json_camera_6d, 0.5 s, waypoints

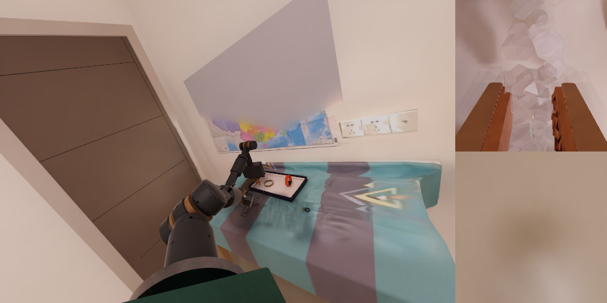R 717 722 -129, 80 50 33, 22 26 -94, 72. L 200 209 1022, 39 86 32, 78 -13 -61, 12. Base. Head 77 37. Camera 609, -38 -87 -31
{"right": {"position": [0.717, 0.722, -0.129], "rotation": [0.557, -0.824, -0.103, 0.218, 0.265, -0.939], "gripper": 0.072}, "left": {"position": [0.200, 0.209, 1.022], "rotation": [0.482, -0.485, 0.730, 0.784, -0.133, -0.606], "gripper": 0.012}, "base": [0.000, 0.000, 0.000], "head": [1.344, 0.645]}

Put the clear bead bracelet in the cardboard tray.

{"right": {"position": [0.717, 0.722, -0.129], "rotation": [0.556, -0.825, -0.103, 0.219, 0.265, -0.939], "gripper": 0.072}, "left": {"position": [0.204, 0.217, 1.025], "rotation": [0.480, -0.485, 0.731, 0.785, -0.134, -0.605], "gripper": 0.000}, "base": [0.000, 0.000, 0.000], "head": [1.343, 0.646]}
